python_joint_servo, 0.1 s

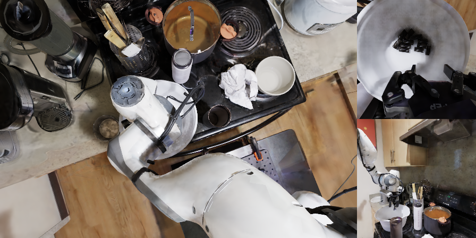R joints 36 8 -8 -133 10 138 10, 439 256 147, -9 9 -99, -16 98 10, 73. Camera 351 167 916, 6 -3 -100, -37 -93 0
arm.servo_j([0.623, 0.141, -0.134, -2.324, 0.180, 2.415, 0.177])
arm.gripper.move(0.073)

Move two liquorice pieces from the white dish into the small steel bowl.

arm.servo_j([0.631, 0.170, -0.136, -2.423, 0.212, 2.561, 0.298])
arm.gripper.move(0.072)
